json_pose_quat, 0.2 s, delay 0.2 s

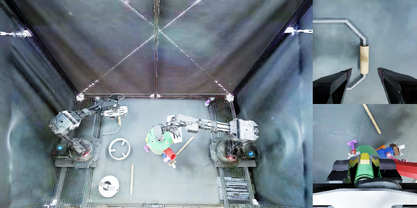R 57 -101 239, 0 0 -100, -98 -20 0, 18. L 230 265 61, -1 1 -100, 21 -98 -1, 42. Camera -248 10 1228, 45 -1 -89, 0 -100 1
{"right": {"position": [0.057, -0.101, 0.239], "rotation": [0.002, 0.774, -0.634, 0.000], "gripper": 0.018}, "left": {"position": [0.230, 0.265, 0.061], "rotation": [0.006, -0.994, -0.108, 0.005], "gripper": 0.042}}

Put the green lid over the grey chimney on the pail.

{"right": {"position": [0.039, -0.102, 0.239], "rotation": [0.009, 0.701, -0.714, 0.003], "gripper": 0.000}}
